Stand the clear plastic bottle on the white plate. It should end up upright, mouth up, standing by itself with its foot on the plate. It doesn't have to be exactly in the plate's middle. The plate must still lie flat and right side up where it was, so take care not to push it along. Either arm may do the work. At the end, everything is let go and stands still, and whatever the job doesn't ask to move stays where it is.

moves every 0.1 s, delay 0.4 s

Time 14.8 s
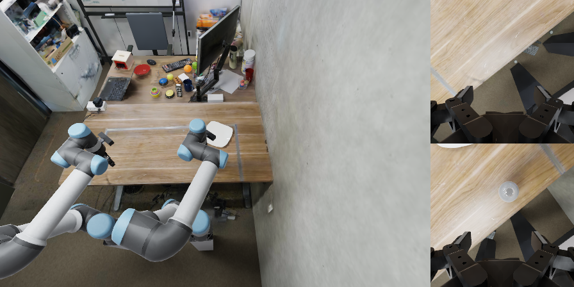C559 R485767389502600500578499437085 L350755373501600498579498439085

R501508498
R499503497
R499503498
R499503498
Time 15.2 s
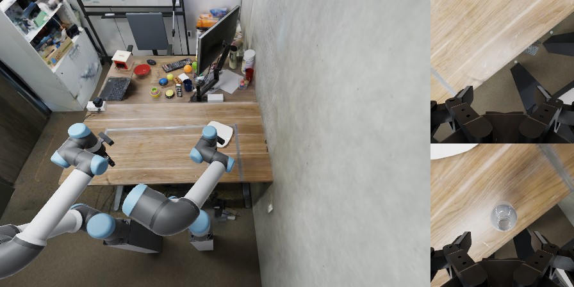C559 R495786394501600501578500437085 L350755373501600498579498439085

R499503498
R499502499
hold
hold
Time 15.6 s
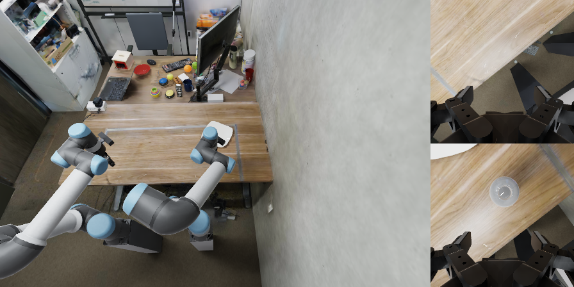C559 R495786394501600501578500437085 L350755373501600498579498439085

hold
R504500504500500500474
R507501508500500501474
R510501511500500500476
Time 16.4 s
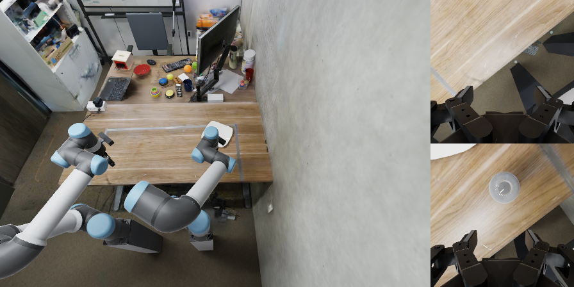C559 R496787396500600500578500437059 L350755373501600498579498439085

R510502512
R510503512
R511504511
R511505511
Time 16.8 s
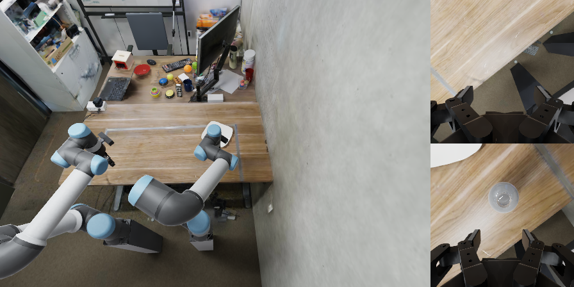C559 R499788399500600500578500437059 L350755373501600498579498439085

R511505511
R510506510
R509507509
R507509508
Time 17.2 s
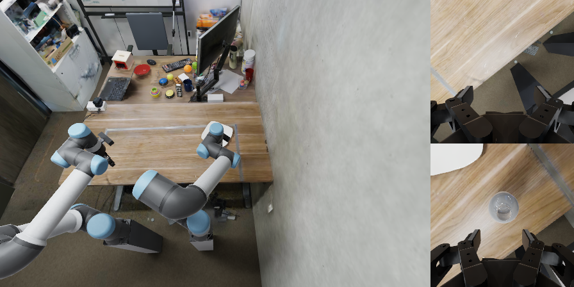C559 R503790403500600500578500437059 L350755373501600498579498439085

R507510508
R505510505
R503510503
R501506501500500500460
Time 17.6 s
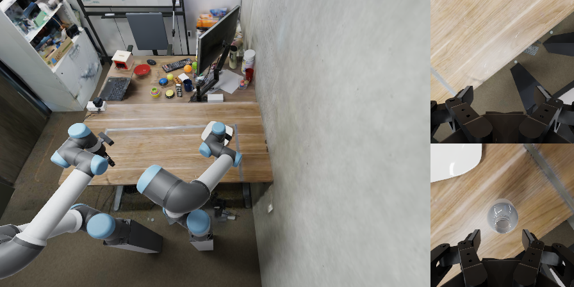C559 R506793406500600500578500437059 L350755373501600498579498439085

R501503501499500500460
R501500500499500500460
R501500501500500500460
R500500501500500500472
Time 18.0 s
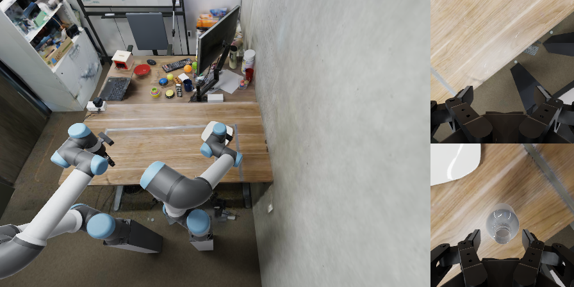C559 R507797407500600500578500437059 L350755373501600498579498439085

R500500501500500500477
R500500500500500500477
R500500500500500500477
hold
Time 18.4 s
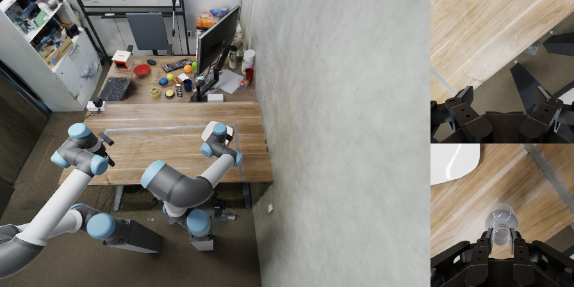C559 R507797407500600499578500437023 L350755373501600498579498439085

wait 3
R500494500
R500489500
R500484501
R501484502
R501483502
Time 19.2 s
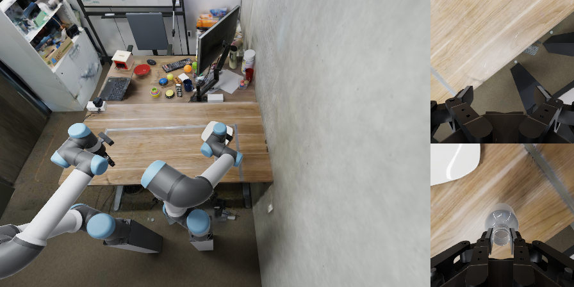C559 R507797407500600499578500437023 L350755373501600498579498439085

R500483503
R500483503
R500483504
R500483504
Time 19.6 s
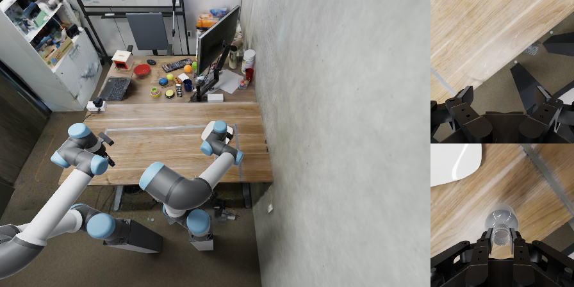C559 R507792407500600499578500437023 L350755373501600498579498439085

R500483505
R500488503
R500494502
R499498501
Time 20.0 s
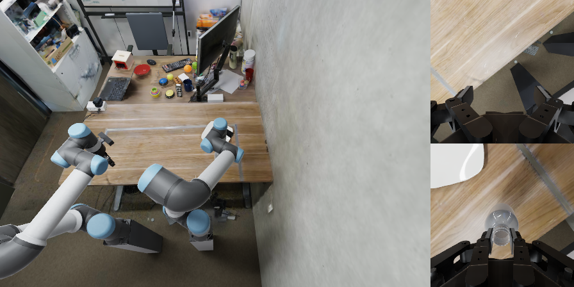C559 R507786408500600499578500437023 L350755373501600498579498439085

R500498501
R500498501
R500498501
hold
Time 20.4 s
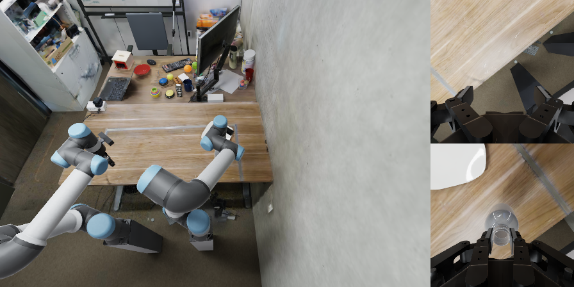C559 R507783409500600499578500437023 L350755373501600498579498439085

hold
R501498506
R504495524
R506493549
R507494572
R504499585
R499505592
R493512590
R489516581
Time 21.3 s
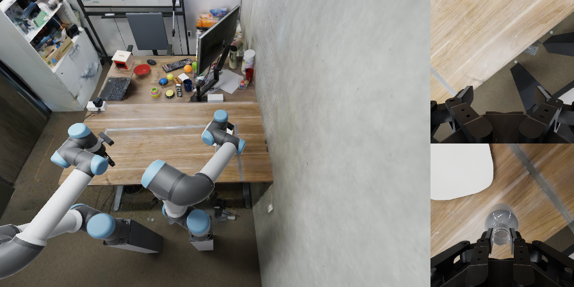C559 R509780425500600500578500437023 L350755373501600498579498439085

R488517563
R490514540
R495509517
R498505504
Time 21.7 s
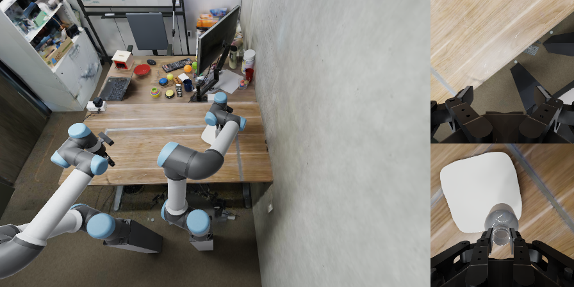C559 R507783457500600500578500437023 L350755373501600498579498439085

R499503500
R499503500
R500503500
R500503500
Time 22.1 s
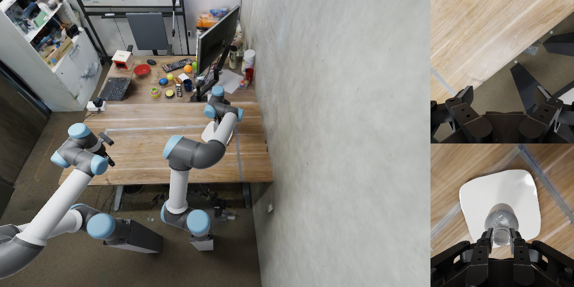C559 R505785467500600500578500437023 L350755373501600498579498439085

hold
hold
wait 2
R500505500
R500511500501500500490
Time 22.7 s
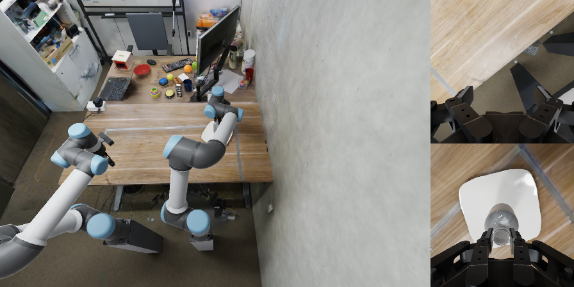C559 R505786467500600499578500437023 L350755373501600498579498439085

R500514500
R500514499
R500512499
R500512499
R500510499
R500509499
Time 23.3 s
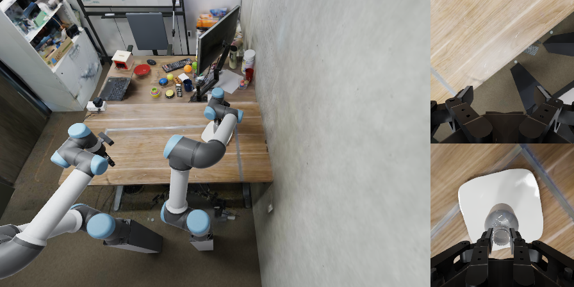C559 R505790468500600500578500437023 L350755373501600498579498439085

R500506499
R500505499
R500504499500500500521
R500503499500500500521
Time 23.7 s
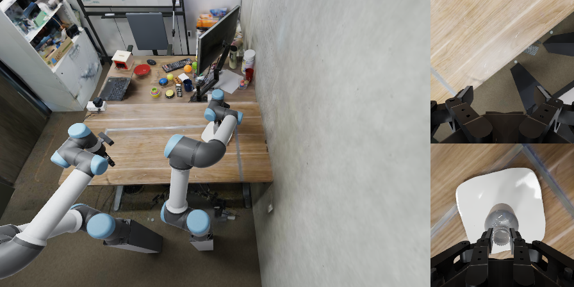C559 R505793468500600500578500437023 L350755373501600498579498439085

R500502499500500500521
R500502499500500500514
R500502499
hold
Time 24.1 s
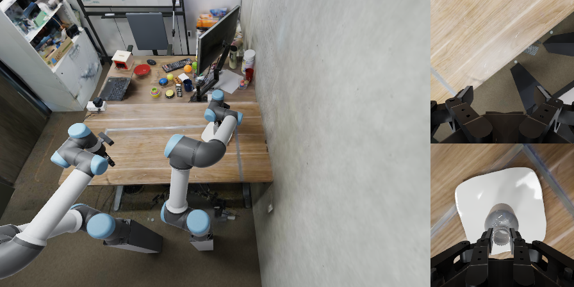C559 R505794468500600500578500437026 L350755373501600498579498439085

hold
hold
hold
hold
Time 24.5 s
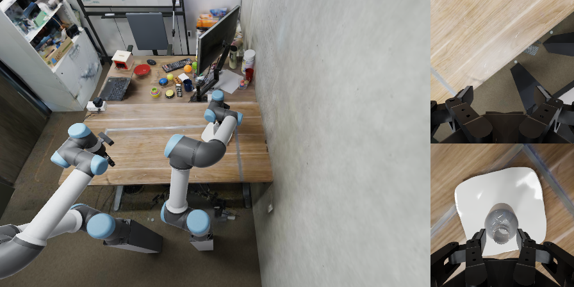C559 R505794468500600500578500437044 L350755373501600498579498439085

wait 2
R500494500500500500540
R500488500500500500540
R501483500500500500540
R501481500500500499527
R501480501501500499515
R500479501
R500479501
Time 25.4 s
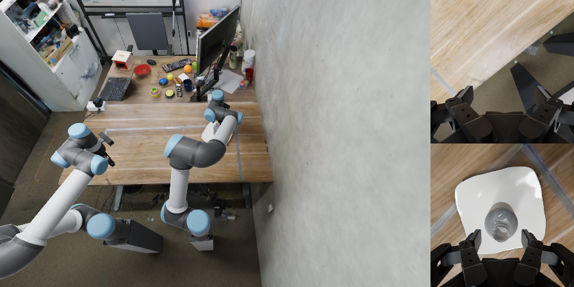C559 R504792467500600500578500437070 L350755373501600498579498439085

R500479501
R500479501
R500479501
R500478501
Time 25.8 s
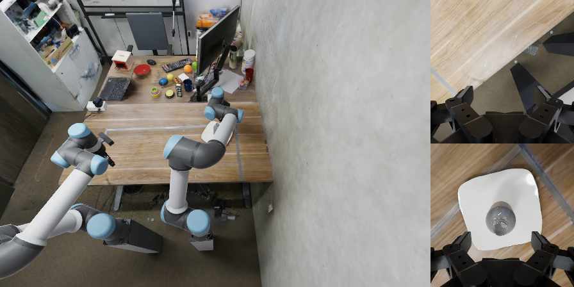C559 R505786467500600500578500437085 L350755373501600498579498439085

R500478501
R500484501
R500491501
R500495501
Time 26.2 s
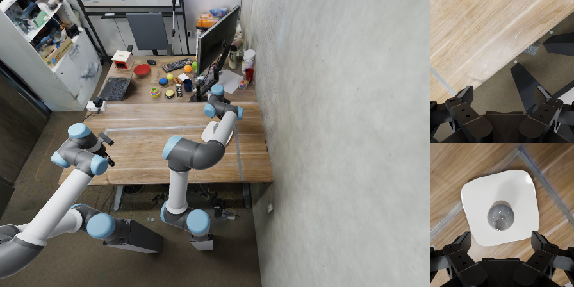C559 R505781467500600500578500437085 L350755373501600498579498439085

R500495501
R500496500
R500498500
hold
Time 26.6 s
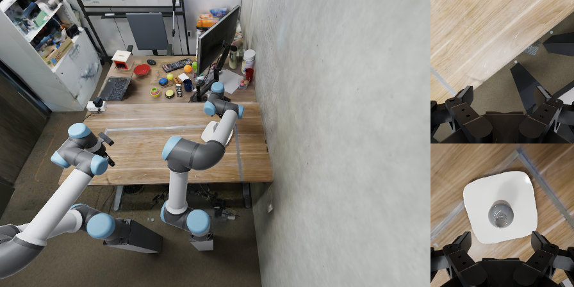C559 R505778467500600500578500437085 L350755373501600498579498439085

hold
hold
hold
hold
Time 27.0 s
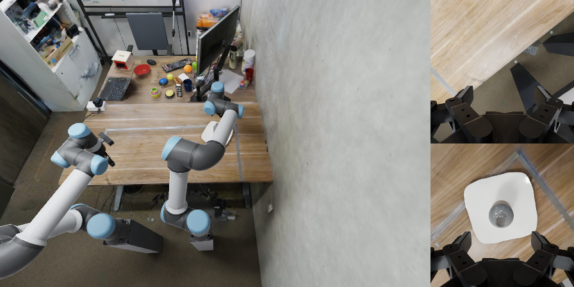C559 R505777467501600501578500437085 L350755373501600498579498439085

hold
hold
hold
hold
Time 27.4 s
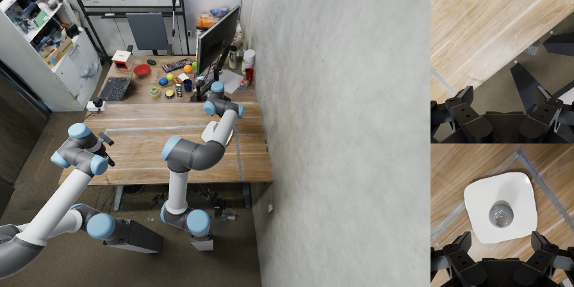C559 R505777467501600501578500437085 L350755373501600498579498439085

hold
hold
hold
hold
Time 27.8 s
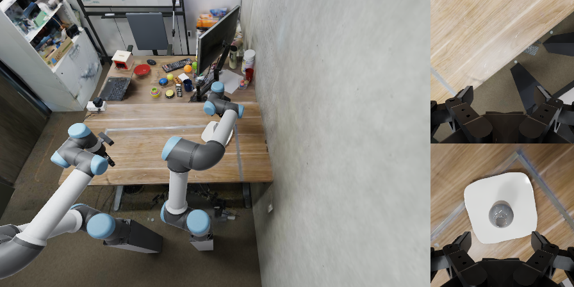C559 R505777467501600501578500437085 L350755373501600498579498439085

done
